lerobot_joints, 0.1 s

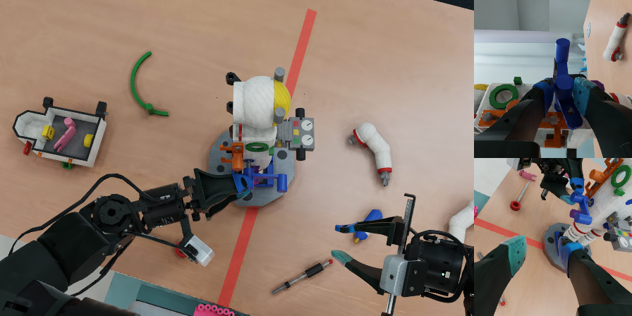R joints 15 63 -45 78 -21 31 69, 208 -144 203, 3 95 -31, 90 11 43, 27. L joints 2 -28 34 77 65 30 -33, 257 9 170, 51 -86 1, 0 -1 -100, 16. Camera 60 -38 912, 30 9 -95, 28 -96 0
{"right_j1.pos": 15.5, "right_j2.pos": 63.0, "right_j3.pos": -45.2, "right_j4.pos": 77.5, "right_j5.pos": -21.4, "right_j6.pos": 31.5, "right_j7.pos": 69.3, "right_grip.pos": 28, "left_j1.pos": 1.6, "left_j2.pos": -28.5, "left_j3.pos": 34.4, "left_j4.pos": 77.4, "left_j5.pos": 65.0, "left_j6.pos": 30.1, "left_j7.pos": -32.8, "left_grip.pos": 16}

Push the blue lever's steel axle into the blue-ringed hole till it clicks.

{"right_j1.pos": 15.5, "right_j2.pos": 63.0, "right_j3.pos": -45.2, "right_j4.pos": 77.5, "right_j5.pos": -21.4, "right_j6.pos": 31.5, "right_j7.pos": 69.3, "right_grip.pos": 30, "left_j1.pos": 1.3, "left_j2.pos": -28.3, "left_j3.pos": 34.1, "left_j4.pos": 77.0, "left_j5.pos": 64.9, "left_j6.pos": 29.7, "left_j7.pos": -33.1, "left_grip.pos": 0}
